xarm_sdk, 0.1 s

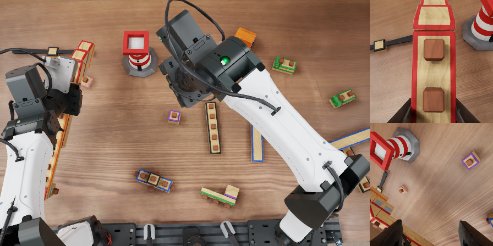R 327 30 267, 33 30 -89, -77 -47 -44, 49. L 376 296 162, 72 -8 -69, -23 -97 -12, 31. Camera 27 25 885, 31 -2 -95, -3 -100 1
right.set_servo_cartesian([327.4, 30.3, 266.7, -153.6, 4.3, -56.5])
right.set_gripper_position(439)
left.set_servo_cartesian([375.8, 296.1, 162.2, -169.7, -45.8, -20.6])
left.set_gripper_position(282)

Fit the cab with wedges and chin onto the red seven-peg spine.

right.set_servo_cartesian([327.2, 31.1, 264.8, -154.0, 4.4, -56.3])
right.set_gripper_position(445)
left.set_servo_cartesian([380.8, 359.2, 144.3, -174.7, -43.3, 0.9])
left.set_gripper_position(0)
